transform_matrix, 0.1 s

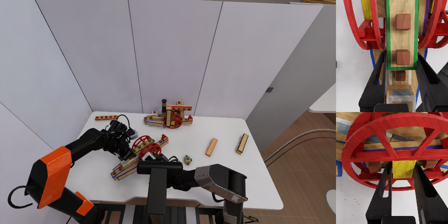R 245 58 114, 78 47 -42, 62 -68 39, 24. L 241 150 140, 19 -45 -87, -75 -64 17, 31. Camera -100 -13 808, 70 -1 -72, 3 -100 4
right matrix: 0.105 0.620 0.777 0.245 0.567 -0.679 0.466 0.058 0.817 0.392 -0.423 0.114; gripper: 0.024
left matrix: 0.629 -0.754 0.190 0.241 -0.625 -0.636 -0.453 0.150 0.462 0.167 -0.871 0.140; gripper: 0.031

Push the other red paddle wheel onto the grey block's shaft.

right matrix: 0.104 0.612 0.784 0.253 0.545 -0.694 0.470 0.064 0.832 0.378 -0.406 0.117; gripper: 0.000
left matrix: 0.611 -0.780 0.133 0.228 -0.645 -0.589 -0.486 0.141 0.458 0.211 -0.863 0.139; gripper: 0.000
